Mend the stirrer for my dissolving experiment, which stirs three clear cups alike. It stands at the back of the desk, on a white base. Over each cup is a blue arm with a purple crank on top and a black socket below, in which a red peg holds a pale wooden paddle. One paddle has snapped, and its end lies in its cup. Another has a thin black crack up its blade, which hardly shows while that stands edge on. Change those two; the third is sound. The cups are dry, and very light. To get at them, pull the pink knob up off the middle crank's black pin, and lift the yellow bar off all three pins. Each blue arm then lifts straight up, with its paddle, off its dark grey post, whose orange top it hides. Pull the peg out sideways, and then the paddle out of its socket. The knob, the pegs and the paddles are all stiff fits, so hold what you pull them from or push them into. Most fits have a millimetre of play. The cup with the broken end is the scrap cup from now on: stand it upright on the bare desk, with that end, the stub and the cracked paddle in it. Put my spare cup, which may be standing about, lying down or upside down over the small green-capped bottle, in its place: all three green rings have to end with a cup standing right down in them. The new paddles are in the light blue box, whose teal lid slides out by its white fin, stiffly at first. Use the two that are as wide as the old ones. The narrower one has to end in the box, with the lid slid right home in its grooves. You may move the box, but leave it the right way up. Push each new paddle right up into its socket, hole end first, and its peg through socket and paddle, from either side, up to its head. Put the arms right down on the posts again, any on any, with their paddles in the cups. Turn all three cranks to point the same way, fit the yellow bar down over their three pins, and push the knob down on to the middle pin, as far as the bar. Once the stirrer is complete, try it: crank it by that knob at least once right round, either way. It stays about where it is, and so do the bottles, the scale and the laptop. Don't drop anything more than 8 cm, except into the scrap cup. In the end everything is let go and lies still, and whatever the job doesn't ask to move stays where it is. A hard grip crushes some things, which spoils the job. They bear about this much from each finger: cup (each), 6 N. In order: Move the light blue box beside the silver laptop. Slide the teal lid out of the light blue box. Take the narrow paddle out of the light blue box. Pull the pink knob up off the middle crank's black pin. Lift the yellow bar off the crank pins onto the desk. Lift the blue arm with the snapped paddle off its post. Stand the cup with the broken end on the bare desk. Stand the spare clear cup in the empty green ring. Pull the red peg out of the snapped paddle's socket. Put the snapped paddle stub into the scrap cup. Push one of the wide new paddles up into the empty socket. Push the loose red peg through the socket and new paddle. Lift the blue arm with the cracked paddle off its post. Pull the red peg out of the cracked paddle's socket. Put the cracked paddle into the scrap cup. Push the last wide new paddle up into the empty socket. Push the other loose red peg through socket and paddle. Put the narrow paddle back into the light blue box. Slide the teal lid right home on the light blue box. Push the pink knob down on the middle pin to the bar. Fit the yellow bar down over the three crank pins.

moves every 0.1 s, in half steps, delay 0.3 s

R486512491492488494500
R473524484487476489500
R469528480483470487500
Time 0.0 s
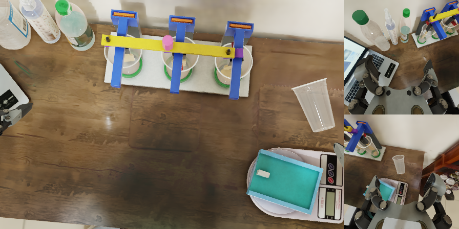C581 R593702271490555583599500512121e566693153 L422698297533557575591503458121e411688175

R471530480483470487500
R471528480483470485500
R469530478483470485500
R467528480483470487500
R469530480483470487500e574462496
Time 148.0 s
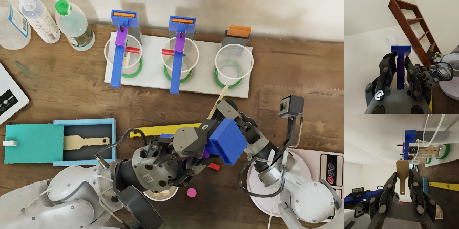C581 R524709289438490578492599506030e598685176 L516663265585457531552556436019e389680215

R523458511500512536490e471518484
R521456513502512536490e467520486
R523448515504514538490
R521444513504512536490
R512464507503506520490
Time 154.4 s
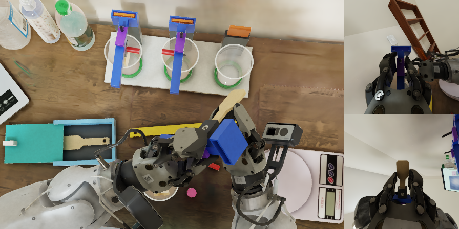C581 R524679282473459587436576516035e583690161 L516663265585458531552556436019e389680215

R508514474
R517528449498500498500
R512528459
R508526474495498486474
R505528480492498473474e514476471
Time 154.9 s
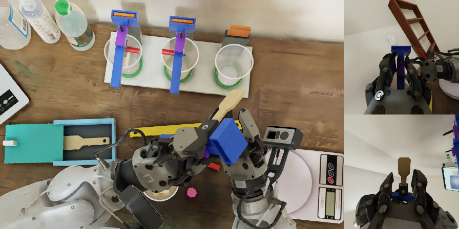C581 R525681277473459587437576516050e584689159 L516663265585458531552556436019e389680215

R505532484488498465484e518474471
R505530488490500465500
R502530492492496463500
R500530492490494461500
R502528492492494461500
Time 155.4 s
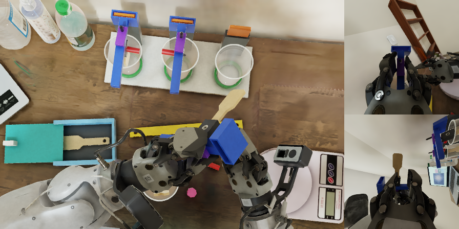C581 R526689272464473589456589509025e589682153 L516663265585458531552556436019e389680215

R500526492494492464500
R500528492494490464500
R500526492496490462500
R502526492498488462500
R500526494498488464500
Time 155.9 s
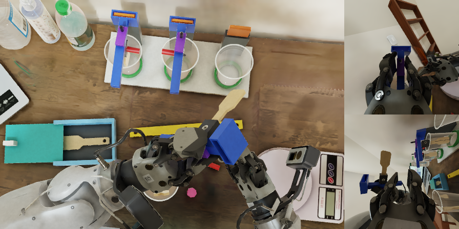C581 R526697270452494588488599500025e597676153 L516663265585458531552556436019e389680215

R500526494498486462500e521482509
R500522496500484464500e519484511
R502522496500484466500
R502524496502484464500
R502522496502482464500
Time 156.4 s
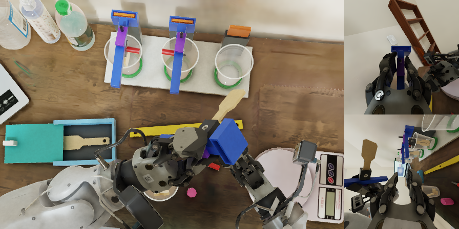C581 R526705268443514581522598499025e604671156 L516663265585458531552556436019e389680215

R500524494502482466500
R498522494504480466500
R498524494502478466500
R500522496504478466500
R500520498504478468500
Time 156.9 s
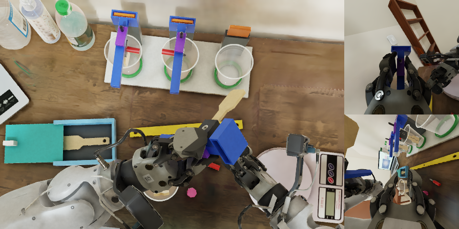C581 R526712266438532572551586505025e609667161 L516663265585458531552556436019e389680215

R500522496504478470500
R502520498506476468500
R502524498504476468500
R502522500506476470500e499510522
R502522498506476472500
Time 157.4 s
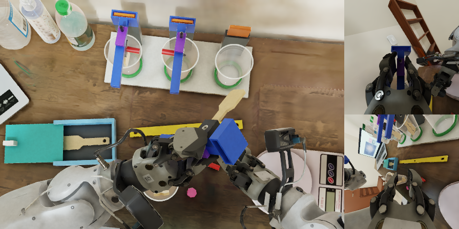C581 R526719264436550559571567521025e612666168 L516663265585458531552556436019e389680215

R500520498506476472500
R500520498506474472500
R500520500506474474500
R500520500506472474500
R498520500506472474500
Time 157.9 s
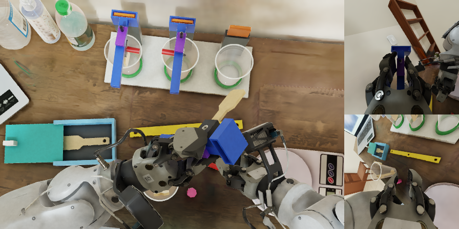C581 R527726262439565547579545541025e613667174 L516663265585458531552556436019e389680215

R500520500505472476500
R498520500505472476500
R500520500505472476500
R498520500503470476500
R500520500503470476500
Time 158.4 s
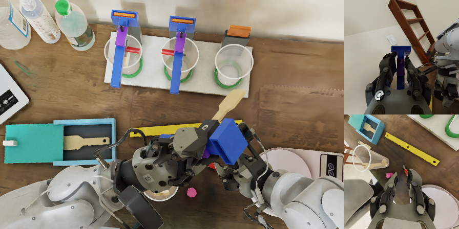C581 R527732261446577534574524563025e611671181 L516663265585458531552556436019e389680215

R498518500505470478500
R498510502503482488500
R498510502503486490500
R500514500503482486500
R498512498501480488500
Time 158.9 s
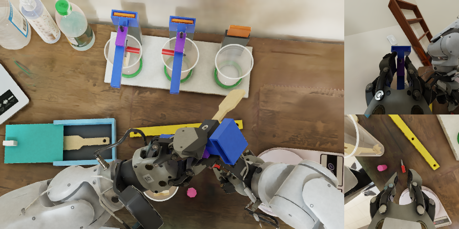C581 R527737260454585524559510580025e609674189 L516663265585458531552556436019e389680215

R498504502500488494500
R502506504502492494500e490510505
R502510500503488490500e488512507
R500510498501486490500
R498510500501484490500
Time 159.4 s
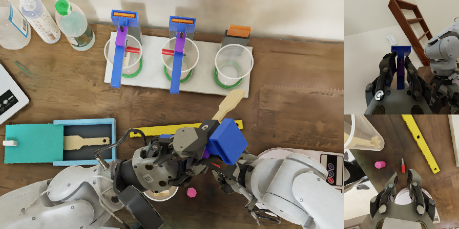C581 R527740260459589519548504588025e607676192 L516663265585458531552556436019e389680215

R500506504502490494500
hold
hold
hold
hold
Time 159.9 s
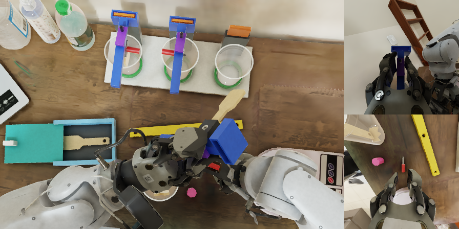C581 R527742259463592516539500592025e605678194 L516663265585458531552556436019e389680215

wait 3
R502516500
R502528500502500498500
R502532496
R498522494
R498518496500500500494
R498516498500500500494
R498516496
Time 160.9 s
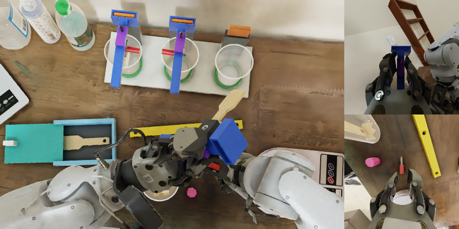C581 R528747260464592517539498592025e604678194 L516663265585458531552556436019e389680215

R498514496
R498514496
R498514496
R498512496
R498510496
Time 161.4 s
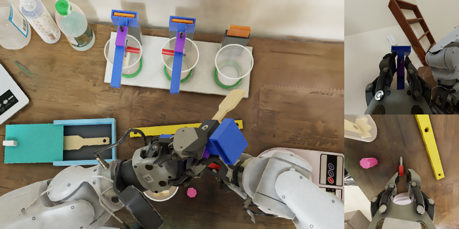C581 R528750260464592517539498592019e603679194 L516663265585458531552556436019e389680215

R498506496
R498502496
R496502496500500500489
R498502496500500500489
R498500498500500500495
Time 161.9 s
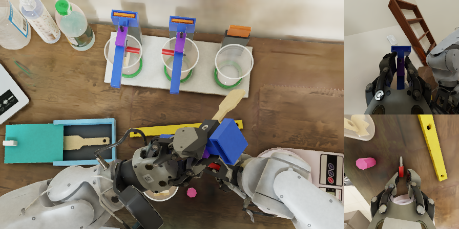C581 R528752260464592517539498592019e603679193 L516663265585458531552556436019e389680215

hold
hold
hold
hold
hold
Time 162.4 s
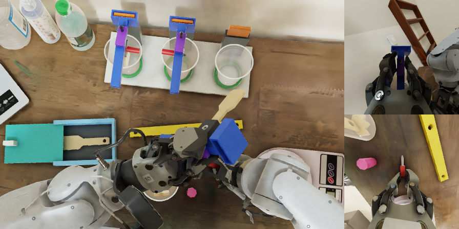C581 R528752260464592517539498592010e603679193 L516663265585458531552556436019e389680215

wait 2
R500492500
R498484500
R498460498496504506491
R500440498493508512491
R500448500491512519492
R498464494486516525492
R501472490484518527492
R501472488484518527492
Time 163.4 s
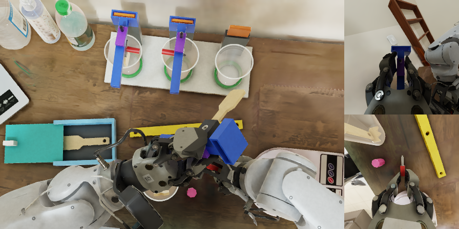C581 R526742258457589514543507590010e605677192 L516663265585458531552556436019e389680215

R499474488482518527492
R497474488482518525492
R499474490482518525492
R497474490480518527492
R497474490480518527492e504494472 L486516503488508503490
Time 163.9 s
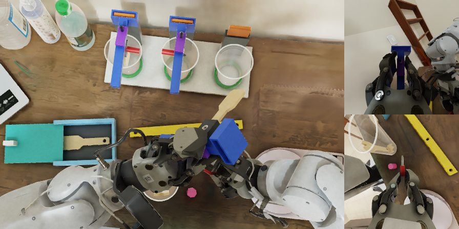C581 R523735254436577509551533579010e609673187 L516663265585458531552556436019e389680215

R495474490482518527492e504496472 L474530504474514504490
R493472490482518529492 L467536508472514504490
R493472488480518527492 L468536504472516504490
R493472490480518527492 L468540506470516504490
R490472491482516527492 L467540508470514504490
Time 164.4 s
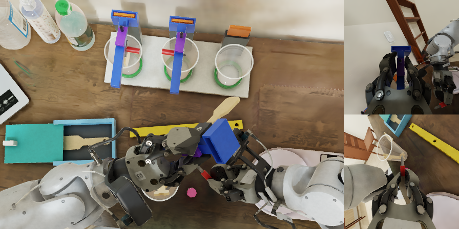C581 R520727250419558509550560563010e611671181 L512667265588464530545546423019e385676215

R490472491480516527492 L467540508472514506490
R488470491480516527492 L466540506472516506490
R486468491480516527492 L465538508472516504490
R484468491480518527492 L467538510472514504490
R480466493480518527492 L467538510472514506490
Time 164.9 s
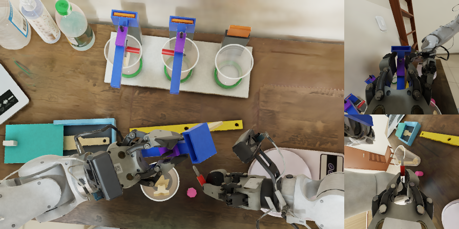C581 R516719248408538513540581543010e612669176 L505678266594475524530523407019e378669216

R481466491480516527492 L467536508472516504490
R478464493480516527492 L480522507484508503490e496496498
R476464493480516529492e488510473 L494508506
R474464492480516529492e484514471
R472462494478516529492
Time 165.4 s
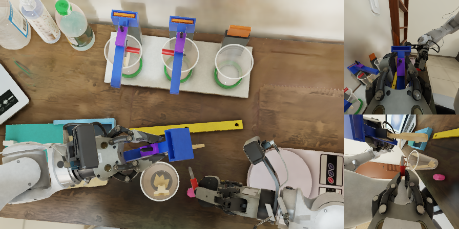C581 R511710246404517523522595521010e611669171 L497687268597483517518501402019e375665217

R470464498480516525492
R470470500485514521492
R478480499489508515492
R484490507494504508492
R485496515
